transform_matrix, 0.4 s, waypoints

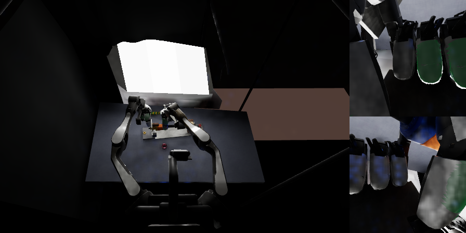R 505 83 94, -53 44 -72, -82 -7 56, 40, tips 29 107 71, 32 41 76, 19 75 5, 35 73 -7, 50 72 -24. L 492 188 141, -49 -69 -54, 66 12 -74, 18, tips 39 -99 65, 37 -55 68, 19 -76 8, 34 -74 -5, 46 -74 -24. Camera -182 24 1294, 54 -1 -84, 0 -100 1
right matrix: -0.195 -0.823 -0.533 0.505 -0.895 -0.073 0.441 0.083 -0.402 0.563 -0.723 0.094; gripper: 0.040; thumb: 0.029 0.107 0.071; index: 0.032 0.041 0.076; middle: 0.019 0.075 0.005; ring: 0.035 0.073 -0.007; little: 0.050 0.072 -0.024
left matrix: -0.574 0.659 -0.485 0.492 0.717 0.118 -0.687 0.188 -0.396 -0.742 -0.541 0.141; gripper: 0.018; thumb: 0.039 -0.099 0.065; index: 0.037 -0.055 0.068; middle: 0.019 -0.076 0.008; ring: 0.034 -0.074 -0.005; little: 0.046 -0.074 -0.024

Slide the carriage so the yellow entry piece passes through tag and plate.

right matrix: -0.189 -0.828 -0.528 0.504 -0.889 -0.084 0.451 0.091 -0.418 0.554 -0.720 0.095; gripper: 0.020
left matrix: -0.574 0.660 -0.484 0.492 0.717 0.119 -0.687 0.188 -0.396 -0.742 -0.542 0.141; gripper: 0.000; thumb: 0.039 -0.100 0.065
